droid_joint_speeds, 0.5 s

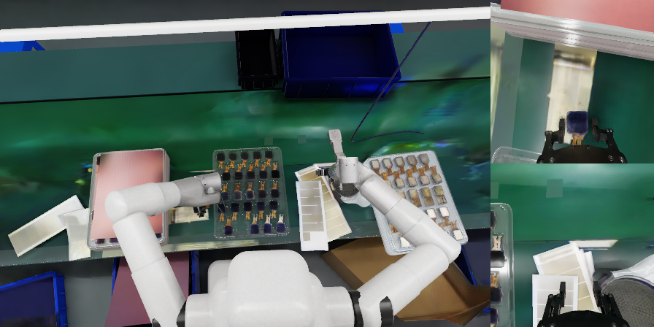R joints 60 60 -70 -99 130 46 -60, 472 -287 102, 34 1 -94, 1 -100 -1, 43. L joints -102 24 139 -92 113 -57 26, 381 222 17, -6 25 -97, 97 22 0, 42. Camera 48 57 1271, 38 -2 -93, -5 -100 0

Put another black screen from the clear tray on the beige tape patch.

[0.00, 0.00, 0.00, 0.00, 0.00, 0.00, 0.00, 0.40, 0.10, 0.16, -0.35, -0.09, -0.30, -0.36, -0.34, 0.40]
